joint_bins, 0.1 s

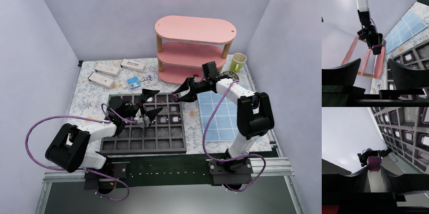R joints 14 99 67 -25 -67 66, 298 -57 209, 0 94 -33, -50 -29 -82, 40. L joints -28 78 25 59 54 57, 262 30 224, 14 -99 7, -46 -12 -88, 90. Camera -197 9 938, 51 1 -86, -2 -100 -3

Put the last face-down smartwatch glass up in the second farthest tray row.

130 129 126 138 126 134 82 125 132 130 129 125 128 255
